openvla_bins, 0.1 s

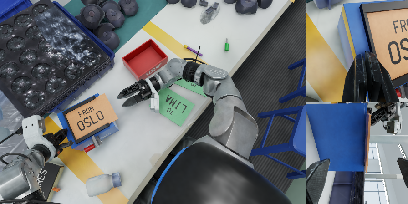R -99 -3 638, -87 48 -13, -2 -31 -95, 82. L -269 92 590, 11 -33 94, 92 -33 -23, 0. Camera 690, 0 -31 -95

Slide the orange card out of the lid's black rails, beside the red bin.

128 128 128 128 128 128 255 128 128 128 128 128 128 0
